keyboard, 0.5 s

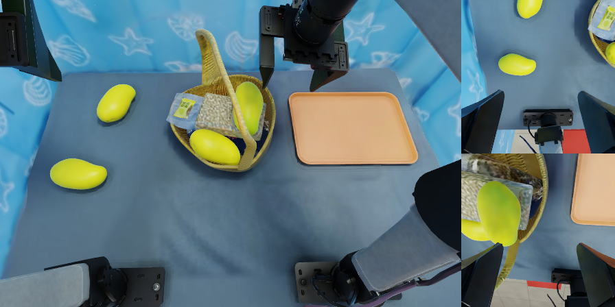R 109 355 294, -11 97 21, 99 12 1, 87. L -270 245 218, 1 88 47, 100 -2 2, 87. Camera 558, 1 92 39, 100 -1 0

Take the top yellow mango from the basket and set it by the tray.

R> a14 f10 w4 k2
